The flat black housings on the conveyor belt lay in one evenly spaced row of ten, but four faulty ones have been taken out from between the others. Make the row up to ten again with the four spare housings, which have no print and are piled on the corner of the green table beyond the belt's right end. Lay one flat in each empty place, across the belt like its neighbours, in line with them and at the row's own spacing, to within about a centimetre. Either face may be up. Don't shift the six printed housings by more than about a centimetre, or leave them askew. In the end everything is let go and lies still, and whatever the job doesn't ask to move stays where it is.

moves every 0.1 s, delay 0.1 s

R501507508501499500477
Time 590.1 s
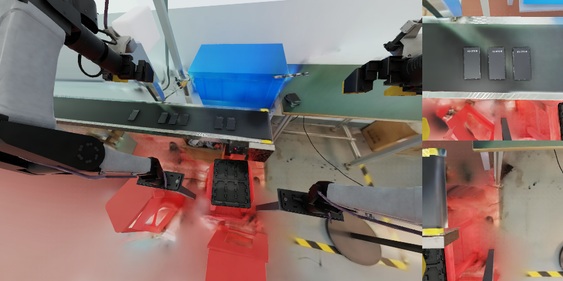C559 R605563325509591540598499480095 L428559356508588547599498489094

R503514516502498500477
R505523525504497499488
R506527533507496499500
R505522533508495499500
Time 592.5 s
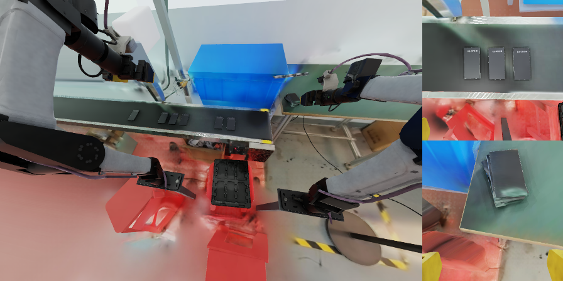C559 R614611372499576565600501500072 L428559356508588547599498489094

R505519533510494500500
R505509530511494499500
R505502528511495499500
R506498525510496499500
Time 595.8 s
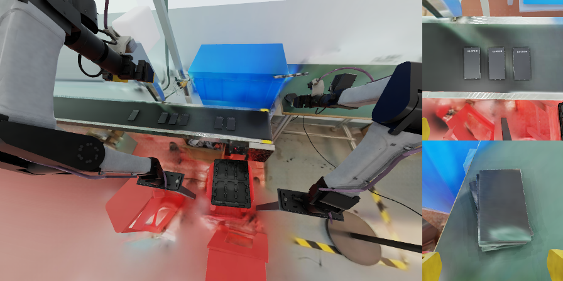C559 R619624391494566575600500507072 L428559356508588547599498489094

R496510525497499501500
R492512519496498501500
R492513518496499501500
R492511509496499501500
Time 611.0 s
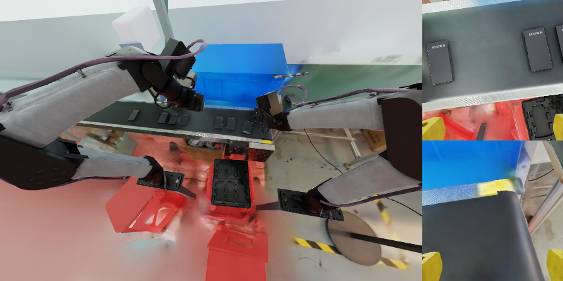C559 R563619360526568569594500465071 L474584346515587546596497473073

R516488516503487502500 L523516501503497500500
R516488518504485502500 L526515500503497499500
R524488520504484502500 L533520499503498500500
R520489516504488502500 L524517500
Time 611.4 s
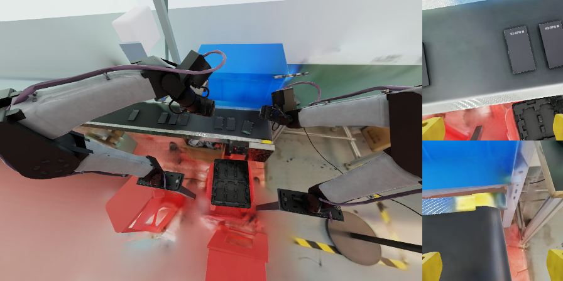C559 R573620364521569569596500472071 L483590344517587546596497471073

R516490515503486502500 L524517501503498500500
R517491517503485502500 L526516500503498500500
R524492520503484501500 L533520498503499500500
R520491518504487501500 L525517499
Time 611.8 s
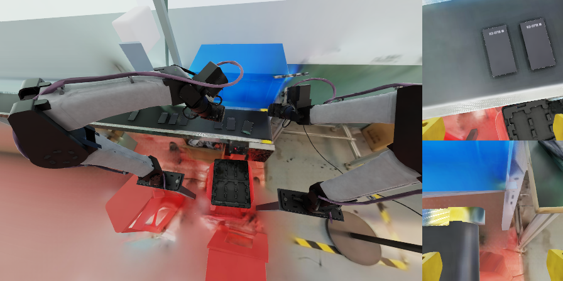C559 R584620368515570570598500479071 L495597342518587546595497468073

R517490520504486501500 L524514500503498499500
R518489522505484501500 L527513500504498499500
R524488526505483501500 L534519499504499500500
R520489519505487501500 L527514499503499500500
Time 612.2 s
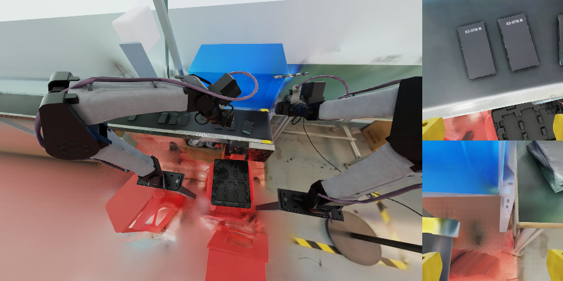C559 R594621372510570571599500486071 L503604340518587546594498466073

R517490518504486501500 L529510502504498498500
R518492518504485501500 L532506504505498497500
R525493522503484501500 L540511503505499497500
R521494515503487500500 L530510502503499498500
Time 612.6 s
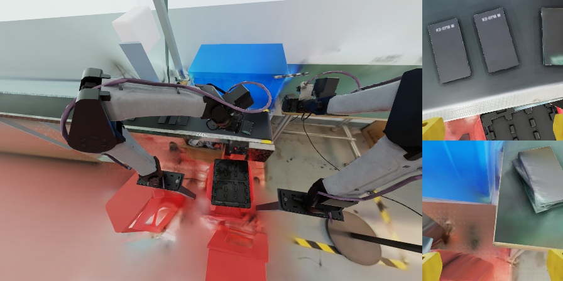C559 R601620376505569572600501493071 L511608339519587546594498465073

R519496514502487500500 L528512504503499498500
R517498515502485501500 L531511506504499498500
R520499518502485501500 L535513506504500498500
R523502516502487501500 L533516507503500499500
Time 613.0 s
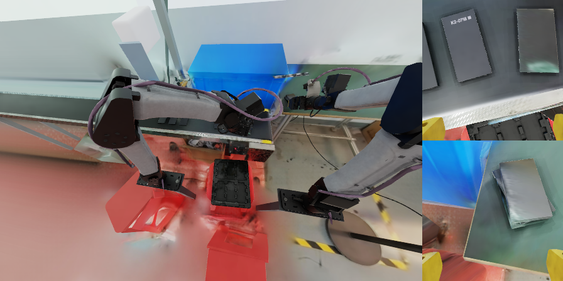C559 R610621381500569572600500500071 L521614338520586546593497464073

R518503513502488501500 L527514509503500499500
R511502512502488502500 L523510512503499498500
R507501511502489502500 L520508511503499499500
R505500509503491502500 L516506511503499499500
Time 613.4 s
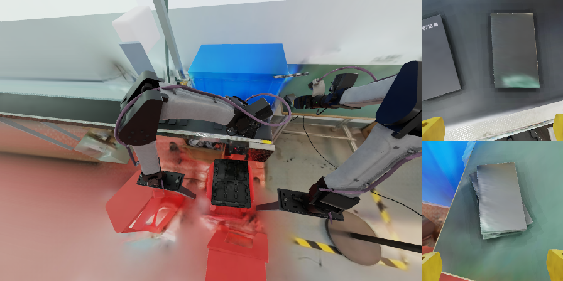C559 R618624385496570571600499506071 L529620340522586546593497462073

R503500508503493502500 L512506511
R502500507503494502500 L508505510
R502499508503494502500 L508505510
R503498508503495502500 L508504510
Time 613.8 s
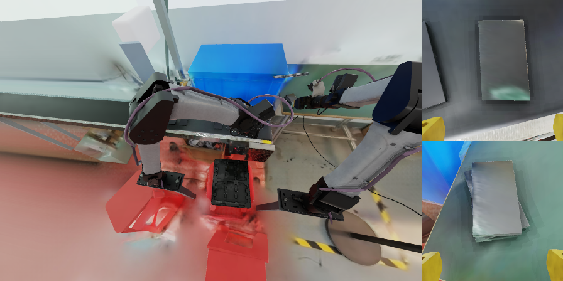C559 R619627387494570571600500509071 L532622341523586546593496462073

R504498507504495502500 L508505511
R503498507503496502500 L506505511
R502497506503496502500 L504504510
R501494506504496502500 L501502509
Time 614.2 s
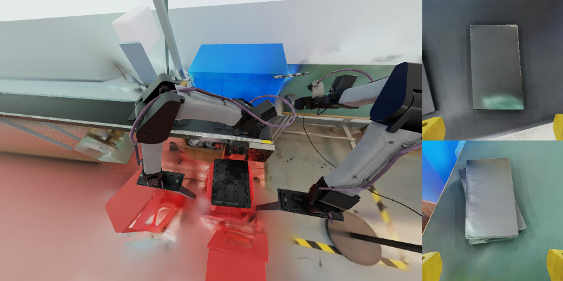C559 R620629388493571571600500510071 L535624342523585547592496462073

R501492504504496502500 L500501508
R500492504504496502500 L500500508
R500492504504496502500 L500500508
R500492504504496502500 L500501507
R500492504504496502500 L500500507
R500492504504496502500 L500501507
R500493504504496502500 L500501507
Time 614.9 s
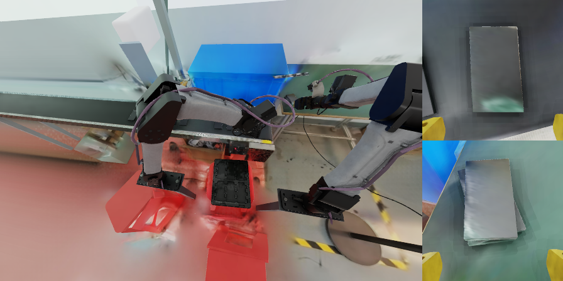C559 R621628388492570571599501511071 L535624342523585547592496462073

R499495503503497501500 L500501507
R499497502 L500501507
R498499502 L500501507
R499499502 L499501506
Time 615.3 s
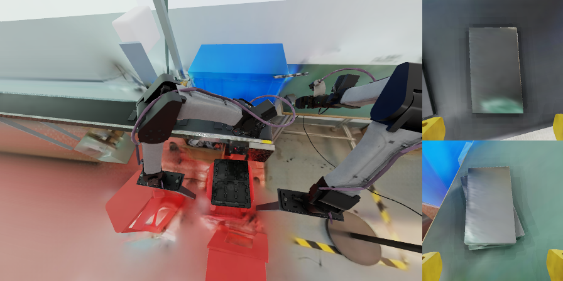C559 R621627388490568572599501512071 L535624343523585547592496462073

R499499502 L498501505
L498500503
R499499502 L499499502
R500499502 L499499502
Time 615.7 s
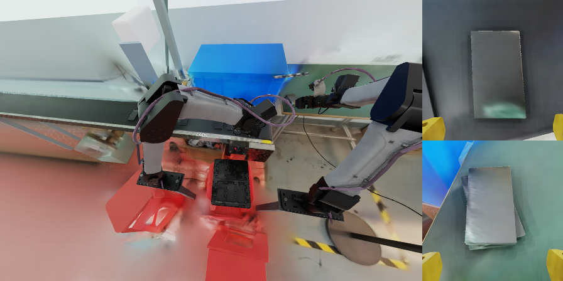C559 R620627389490568572599501513071 L535624344523585548593496462073

R500499502 L499499502
R500499501 L499500502
R500499501 L498500502
L498501501
L498501501
L498501501
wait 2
R494501514 L502504510
R490503526 L505506519
R489504527 L506506520
R486508525 L507508518500499500500
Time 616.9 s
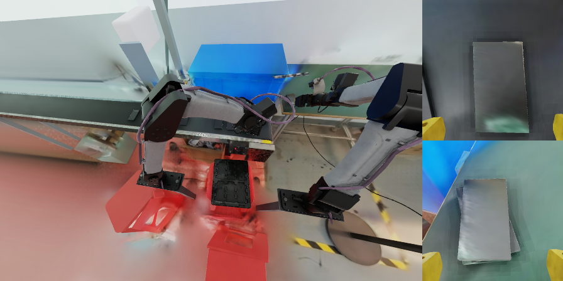C559 R621627394490566574599500514071 L536625348522585549593497463073

R487510521497502501500 L508508513
R492510518497503501500 L510507510
R496512513497503501500 L509509507
R498513509496503501500 L509509505
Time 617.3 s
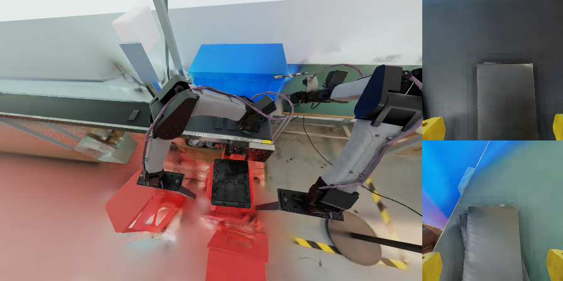C559 R618629402489566575599500515071 L537628353520585549593499465073

R499511505496503501500 L508506502
R498511502496503501500 L506507500
R496511499497502501500 L505507499
R496511499497502500500 L504508498
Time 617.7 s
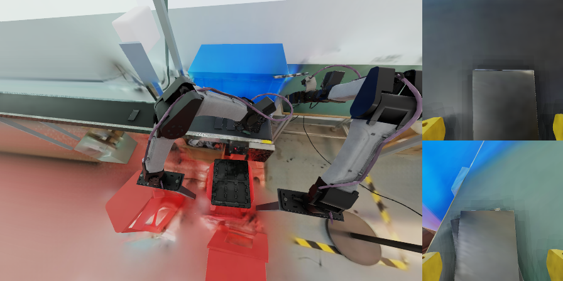C559 R618631403489566574599500514071 L539630354520585549593499464073

R496512499497502500500 L503510498
R496511500 L502512497
R496510500 L500514497
R496508500 L499512496
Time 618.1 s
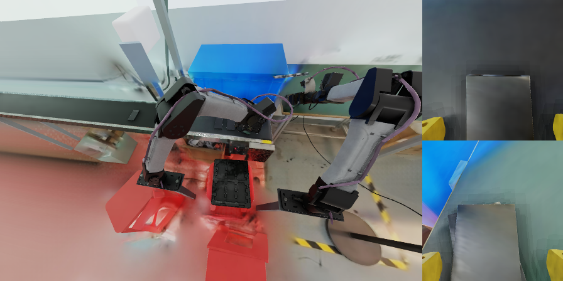C559 R619633403489567573599501514071 L540631355522584550593497464073

R496506500 L498511496
R495505500 L497509495
R495505500 L497509495
R496505499 L497510495498501502500
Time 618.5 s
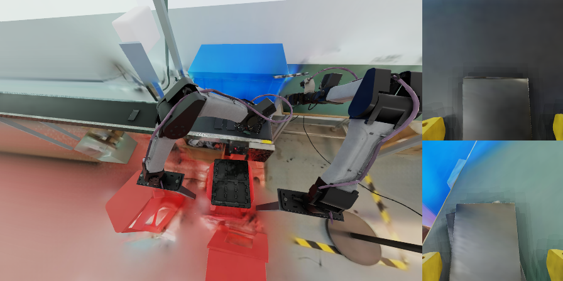C559 R618633403490567573599501513071 L540632355522584550593497464073

R497505498 L496510495497501502500
R498505498 L497509495498501502500
R498505498 L497508495
R498505498 L497507495
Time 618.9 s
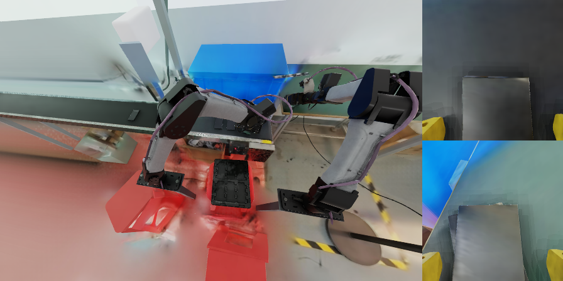C559 R618633404490567573599500513071 L540632355522584550593497464073

R498505498 L497508495
R498505498 L497507495
R498505498 L497508495
R497505498 L497508495
R497505498 L497507495
R498504498 L497507495
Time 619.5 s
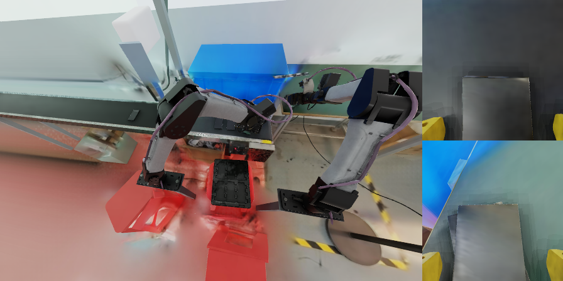C559 R618634404491568573599500512071 L540632355522584550593497464073

R500502499 L497507495
R500501499 L497508495
L497507495
L497507495
L497508495
L497507495
L497507495
L497507495
L497507495
L497507495
L497507496
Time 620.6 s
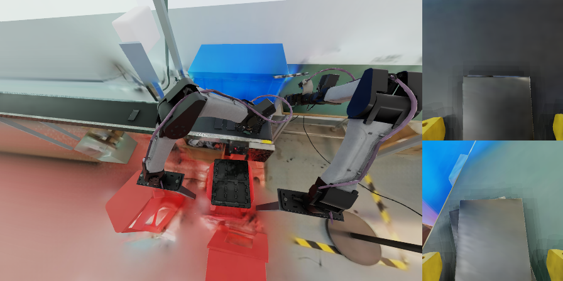C559 R617635403491568572599501512071 L540633355521584550593498464073

L499505496
L500503497
L501502498
L501502498
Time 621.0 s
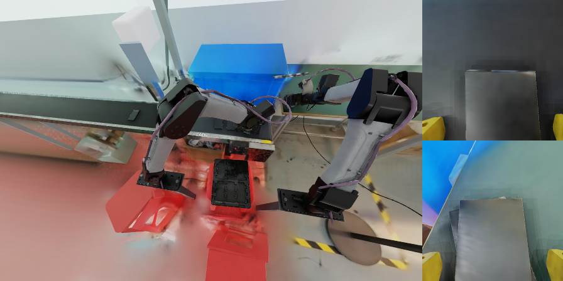C559 R617635403491568572599501512071 L539633354521584550593498464073

R501499500501500500467 L501502497499501499466
R501499500501500500467 L501502497499501499466
R500499500500500500482 L501502497499501500482
R501499500500500500492 L500501498498500500492
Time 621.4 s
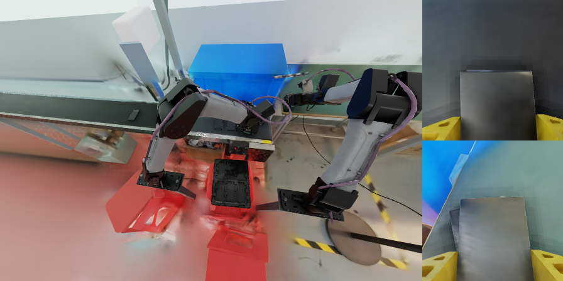C559 R617635403491568573599501512047 L539634354521584550593498464048

R501499500500500500492 L500501497498500500492
R501499500500500500492 L500501497499500500492
L500501497
L500501498
L500501498
L500501497
R501490502502500500490 L501492498499500498490
R501480503504500499490 L503483499500500497490
R502468495504500499490 L501472499500500497490
R503456487503501499490 L499460500500500497490
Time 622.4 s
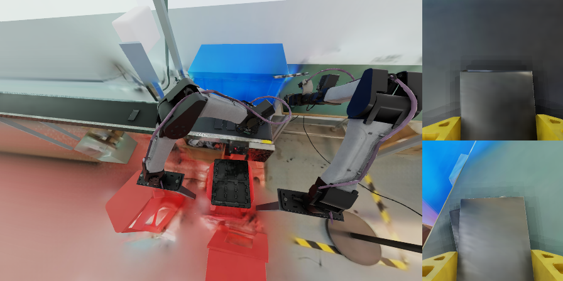C559 R617635403491568573599501512047 L539634354521584550593498464048

R495449478503503499490 L490454502500499497490
R487444475504506499490 L483448506501497495490
R484449474504508498490 L479448509502496495490
R477462477503509499490 L470459510501496496490
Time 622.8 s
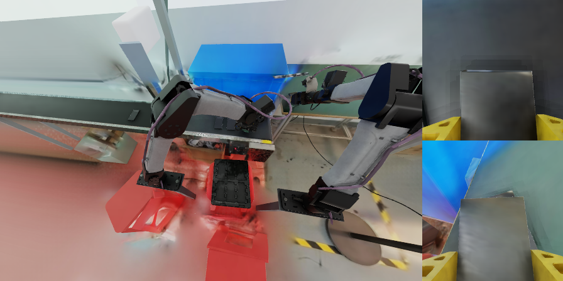C559 R614624394493569573600501508047 L535625355521584550594497466048

R469472481503509499490 L465472508500496498490
R465478481503510499490 L461481507500496499490
R476479488504509499490 L473482505500498498490
R479477490506510498490 L475480506501498497490
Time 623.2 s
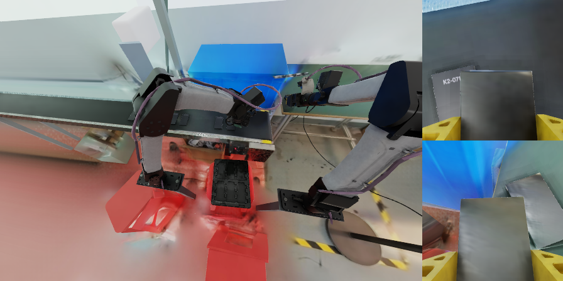C559 R602623385497571570600501503047 L523622358516585550596499471048

R478475490507512498490 L475479508502498495490
R472478485506513498490 L469480509502497495490
R476477491506510499490 L478479509502498495490
R478477492507511499490 L480479510503498494490
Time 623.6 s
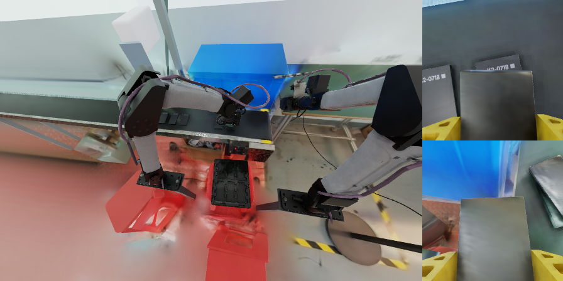C559 R593622381502571570600500497047 L514622359513586549596500474048

R479478489507512499490 L478480509503498494490
R474481484506513499490 L470482509502497495490
R477480489506510499490 L478481509503498495490
R478479490507511500490 L480480510503498495490
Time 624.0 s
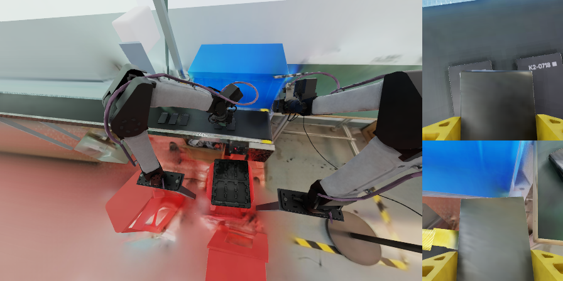C559 R583622376507571570600499491047 L504622361511586549597500477048

R479480488506513500490 L479482509503499495490
R474482483505515500490 L471483510503498495490
R478482487505512500490 L478483509503498495490
R480485484504513500490 L479482509504498495490
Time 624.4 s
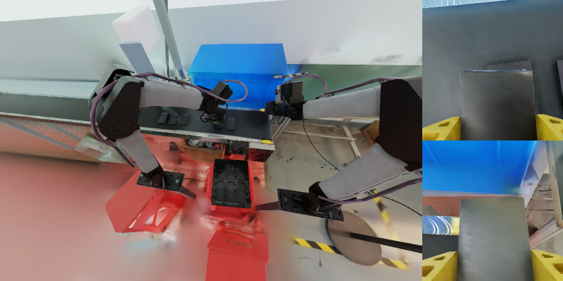C559 R570619371512570571599499485047 L493621364509587549598500482048

R481487482503514499490 L479483509504499495490
R477488478503515499490 L471485510503498495490
R481488482503512499490 L478484509503499495490
R483487482504513500490 L481485509504499495490
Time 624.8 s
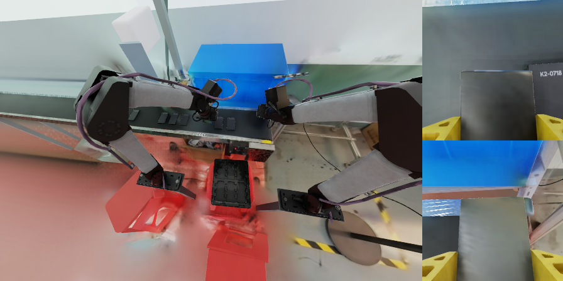C559 R560620365517570569598498478047 L483621366507587549599500486048

R482486482504515500490 L481487509504500495490
R476485481504515500490 L475489510503499496490
R480484487505512500490 L482487509504499496490
R482489488504513499490 L484489509504499496490
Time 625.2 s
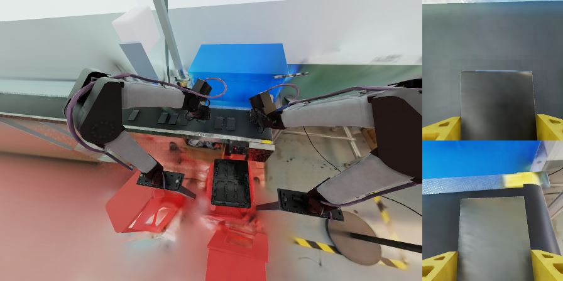C559 R552619360521570568596498472047 L475622368506587549599500488048

R484497485503514498490 L485493508504500496490
R483501485502514498490 L481495509504499496490
R483505485502511498490 L485497509505500496490
R491506489503510498490 L492497509506501495490
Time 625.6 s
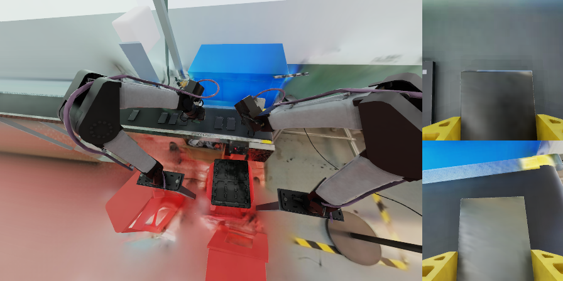C559 R543620355526570567594499465047 L468624369504588548600500491048

R497506493503509497490 L497496509506502495490
R497503495504507497490 L499495509506501495490
R499497498504505498490 L502491509506501495490
R501496500504504498490 L504493507505501495490
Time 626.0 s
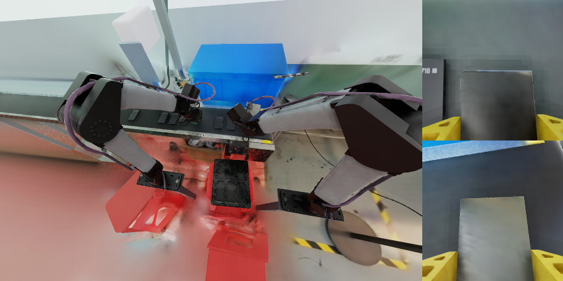C559 R540625352529570565592498461047 L465627369505587549600500491048

R503497502504504498490 L504495506504501496490
R503500502504504497490 L504497506504501496490
R503502502504503497490 L503499505504501497490
R502502502504503498490 L503500505503500497490
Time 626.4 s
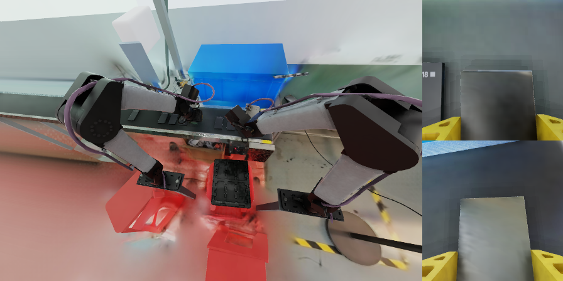C559 R540627351530570564591498459047 L465628370506586550599499490048

R502501502504503498490 L503502505503500497490
R503500500504503497490 L503499505503500497490
R504498500503502497490 L503497505503500497490
R504496499503502497490 L503495505503500497490
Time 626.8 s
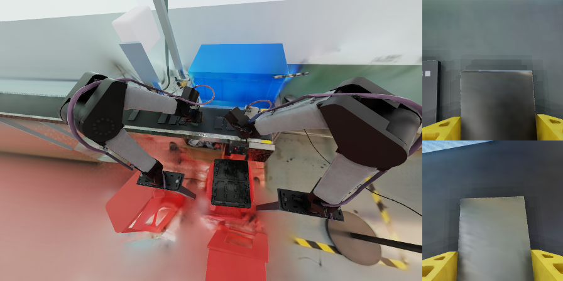C559 R539629352530570565591499459047 L465630370506586550599499490048

R505496499503502497490 L503494505502500497490
R506496499503502497490 L502495504502500497490
R506496499503502497490 L502495504502500498490
R506495499503502497490 L502495504502500498490
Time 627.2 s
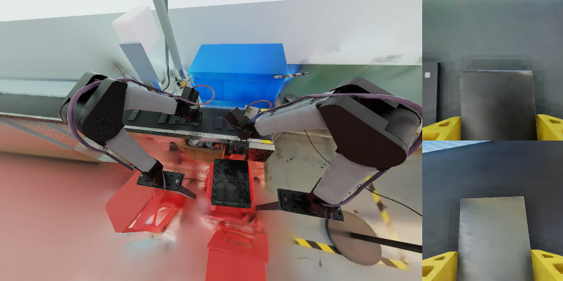C559 R539629352530570565591500459047 L465630370507586551599498490048

R505495500503502496490 L503495504502500498490
R505495500503502496490 L503494504502500498490
R505494500503502496490 L503494504502500498490
R505495500503502496490 L503494504502500498490
R505495500503502496490 L503494504502500498490
R505495500502502496490 L503494504502500498490
R505495499502502496490 L503494504502500498490
R505495499502502496490 L503494504502500498490
R505495499502502496490 L502494504502500498490
R505495499502502496490 L502494504502500498490
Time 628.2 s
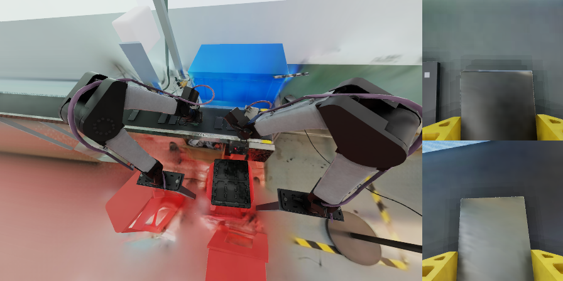C559 R539629352530570565591500459047 L465630370507586550599498490048

R505495499502502496490 L502495503
R505496500502502497490 L501495503
R504496500502502498490 L501495503
R502497500 L501495503
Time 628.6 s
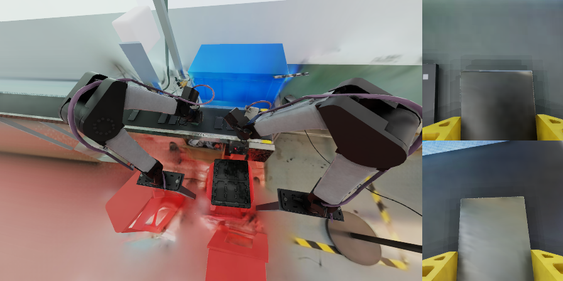C559 R540628352532568566591498458047 L465630370508586551599497490048

R501498500 L501495502
L501495502
L501495502
L501495502
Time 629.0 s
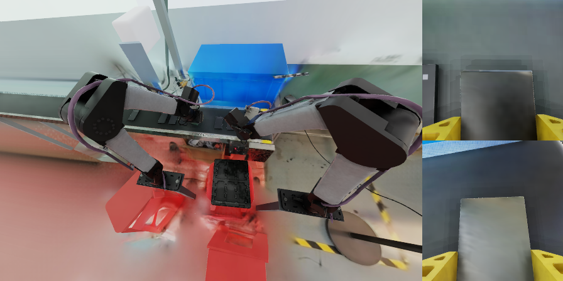C559 R540628352533567566590498457047 L465630370508586551599497490048

L501495502
R500502499 L499499502
R500505499 L497502502502498499490
R500509499 L497506502
R500513499 L497511500
R500515499 L496516497
R500515500 L495520496
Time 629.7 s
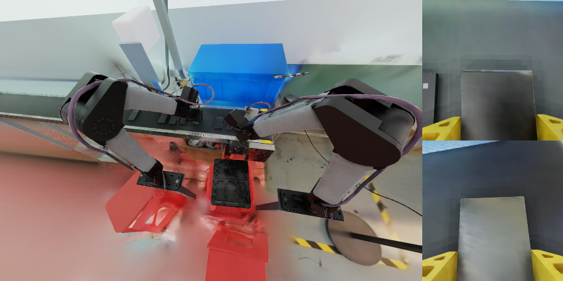C559 R540630352533567566590497457047 L466629372509584554599496490048

R500510500500500501514 L495519496497498501514
R500506501501500501509 L495515496497498501509
R500504500500500501505 L496511496498499501505
R501504500 L496510496
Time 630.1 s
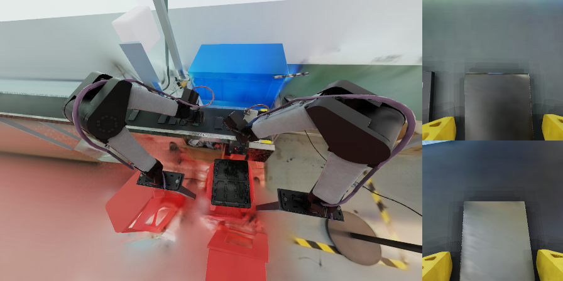C559 R540632352533567566590498457057 L466631372509584554599496490058

R501504499 L496511495498499501500
R501504499 L496511494497499502500
R501504499 L495512494497499502500
R501503499 L495511493497499502500
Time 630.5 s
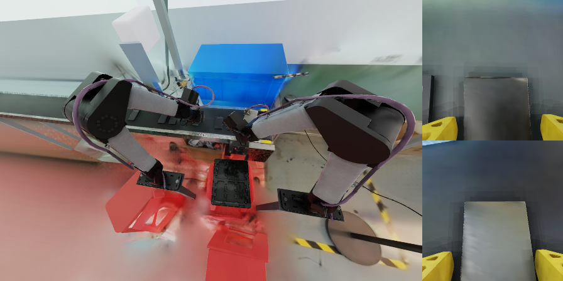C559 R540632352533567566590498457055 L466631373509583555599495490056

R501502499 L495510493496499502500
R500490501502500502500 L496498496500499500500
R498479503505500505500 L498486498503499498500
R501465504505500505500 L499475497503499498500
R504451505504500504500 L501466495
R517454509503497503500 L509471489499500501500
R529464513501494501500 L518477484497501502500
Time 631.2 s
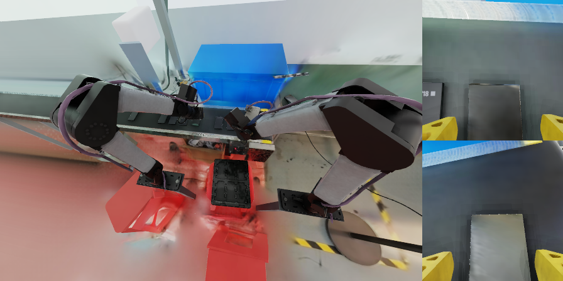C559 R540624352531565569590502457056 L466623373512580559599493490056

R539476516499492500500 L523485478496501503500
R541488516498488500517 L525493474495501503516
R534492518499483501517 L524495475496501503516
R530493520500480502509 L525496476497501503509
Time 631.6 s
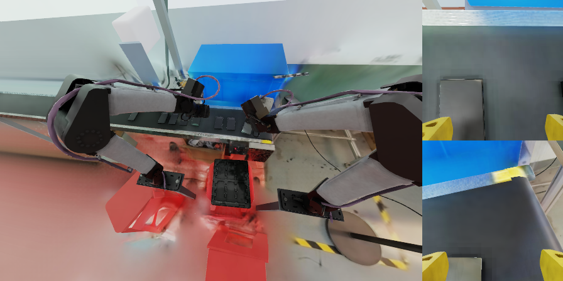C559 R556619356530567568591500460072 L477617367515581556599493485071

R517490518502482503500 L517497482498500503500
R515488520503481503500 L517499483499499503500
R518488521504480503500 L519501483499499503500
R525489522504478503500 L524502481499500504500
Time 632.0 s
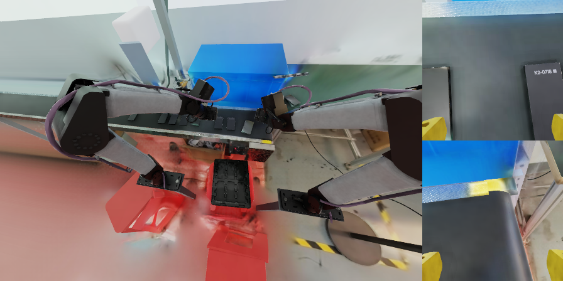C559 R565620360523569569595499469072 L485615363517582555598492482071

R520488518504482502500 L520504484498500504500
R516486518505480502500 L518506484498500504500
R516486519506478502500 L519507483498500505500
R524488521506477502500 L524507481498501505500
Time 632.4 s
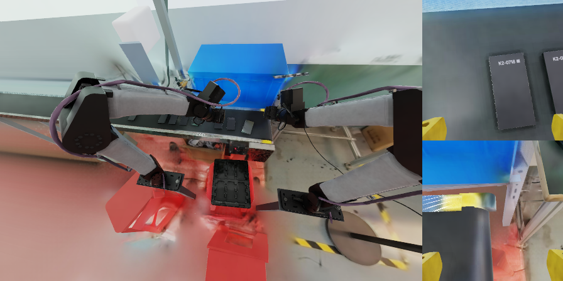C559 R577621365513571570598500482072 L494614357519582554597492478071

R521488519506482502500 L520506484498501504500
R517490520505480501500 L518507484498500504500
R517489523505478501500 L518507483499500505500
R523488526506477501500 L524507481499501506500
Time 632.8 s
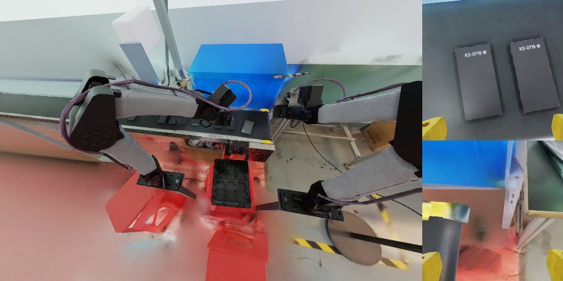C559 R587622369504571571600501493072 L504614352521582553596492474071

R521489520505481501500 L519507483499501505500
R518492517504480501500 L518507484499501505500
R519493517504478501500 L518507485499500506500
R525494519504477501500 L523508483499501506500
